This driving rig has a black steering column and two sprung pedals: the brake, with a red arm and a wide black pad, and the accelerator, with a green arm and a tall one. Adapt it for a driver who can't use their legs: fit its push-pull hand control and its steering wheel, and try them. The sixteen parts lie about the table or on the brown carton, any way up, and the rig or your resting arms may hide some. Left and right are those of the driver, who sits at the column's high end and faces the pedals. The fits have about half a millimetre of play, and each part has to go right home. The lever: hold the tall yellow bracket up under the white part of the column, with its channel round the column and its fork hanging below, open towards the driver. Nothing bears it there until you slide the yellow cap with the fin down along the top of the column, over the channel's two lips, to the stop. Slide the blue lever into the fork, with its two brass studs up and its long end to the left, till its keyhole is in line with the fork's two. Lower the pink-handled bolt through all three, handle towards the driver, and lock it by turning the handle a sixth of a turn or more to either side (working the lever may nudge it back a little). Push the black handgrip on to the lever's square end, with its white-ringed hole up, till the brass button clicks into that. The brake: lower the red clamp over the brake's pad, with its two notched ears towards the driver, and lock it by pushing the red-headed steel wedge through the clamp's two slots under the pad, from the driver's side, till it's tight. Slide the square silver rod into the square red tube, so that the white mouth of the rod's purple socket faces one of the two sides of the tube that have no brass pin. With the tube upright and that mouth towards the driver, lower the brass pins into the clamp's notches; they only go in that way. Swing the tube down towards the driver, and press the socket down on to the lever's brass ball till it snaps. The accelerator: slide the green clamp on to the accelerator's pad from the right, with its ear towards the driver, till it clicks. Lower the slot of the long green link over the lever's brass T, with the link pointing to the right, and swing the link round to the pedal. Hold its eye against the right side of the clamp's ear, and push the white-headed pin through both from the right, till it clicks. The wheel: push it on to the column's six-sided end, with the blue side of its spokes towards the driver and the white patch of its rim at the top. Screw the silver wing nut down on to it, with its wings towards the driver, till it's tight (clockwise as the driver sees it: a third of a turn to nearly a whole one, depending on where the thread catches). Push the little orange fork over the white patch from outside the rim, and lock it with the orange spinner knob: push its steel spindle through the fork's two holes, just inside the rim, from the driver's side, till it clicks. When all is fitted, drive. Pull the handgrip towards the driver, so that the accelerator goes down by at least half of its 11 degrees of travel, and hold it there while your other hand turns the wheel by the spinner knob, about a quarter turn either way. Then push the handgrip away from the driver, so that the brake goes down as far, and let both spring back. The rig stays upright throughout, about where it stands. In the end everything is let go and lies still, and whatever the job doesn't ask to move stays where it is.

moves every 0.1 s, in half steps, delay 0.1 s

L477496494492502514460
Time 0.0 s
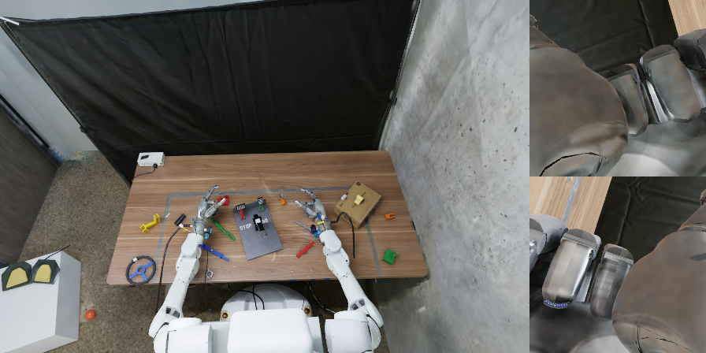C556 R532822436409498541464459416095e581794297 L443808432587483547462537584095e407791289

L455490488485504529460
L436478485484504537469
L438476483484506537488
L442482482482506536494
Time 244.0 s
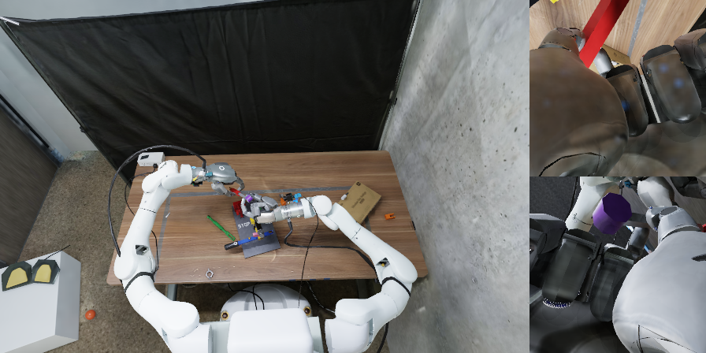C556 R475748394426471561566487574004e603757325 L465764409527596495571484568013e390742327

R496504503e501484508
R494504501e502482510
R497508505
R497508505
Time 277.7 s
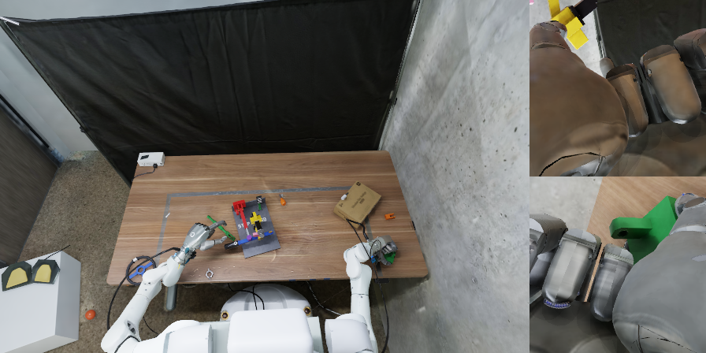C556 R638844370575550456450499413053e575800274 L449806386578547541499436576045e382771275

R440428481
R423450478
R427466479e442514482
R435476479e432514486
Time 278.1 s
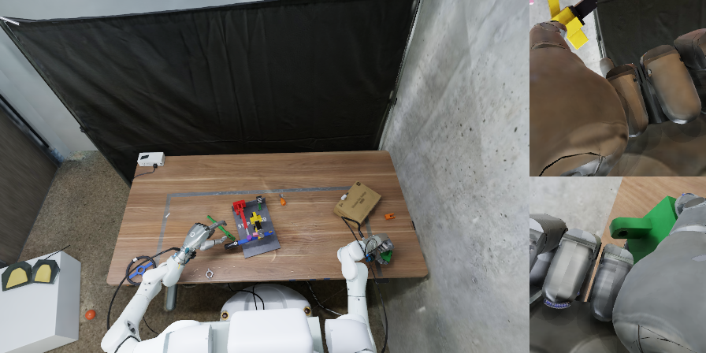C556 R628832367575550456449500414053e572800271 L449806386578547541499436576045e382771275

R453486488
R465486488
R469486487e452506495
R468488490e440506497
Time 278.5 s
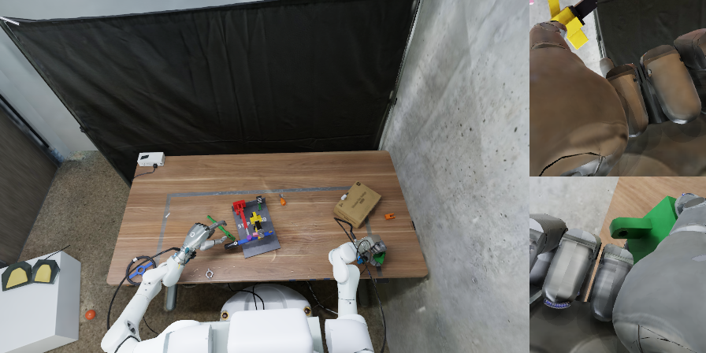C556 R619829364575550457450500414053e564802268 L449806386578547541499436576045e382771275

R470492493
R479488494
R483490495e457500500
R487492494e447500502
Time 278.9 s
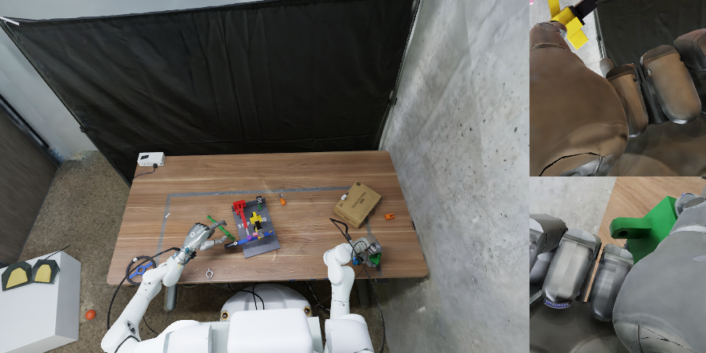C556 R614827362575550457450500413053e556802267 L449806386578547541499436576045e382771275

R485496495
R487492496
R487492496
R491496498e474498503
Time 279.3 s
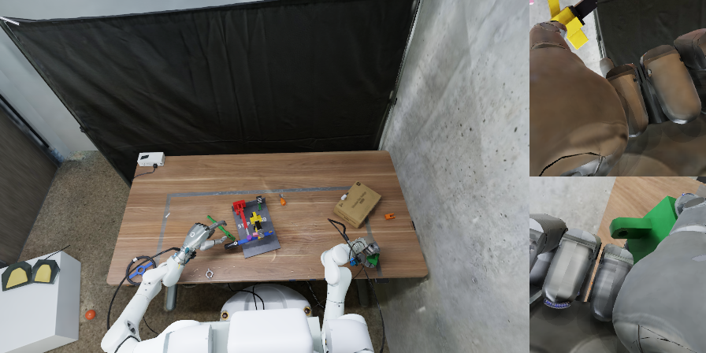C556 R611826361575550457450500413053e549802267 L449806386578547541499436576045e382771275

R498498498e476498502
hold
R502496500
R502496500
